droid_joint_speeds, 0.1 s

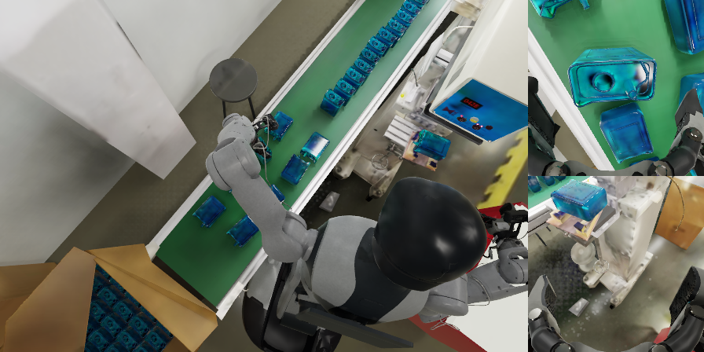R joints -95 -69 149 -118 -15 -47 73, 360 -452 239, 89 36 -28, 38 -93 1, 121. L joints 110 50 -65 -102 -10 -36 -1, 351 437 137, 21 -28 -94, -63 -77 9, 120. Camera -46 295 1290, 23 8 -97, 31 -95 0

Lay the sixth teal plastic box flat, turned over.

[0.00, 0.00, 0.00, 0.00, 0.00, 0.00, 0.00, 0.00, 0.43, 0.63, -0.34, 0.22, -0.79, -0.09, -0.74, 0.00]
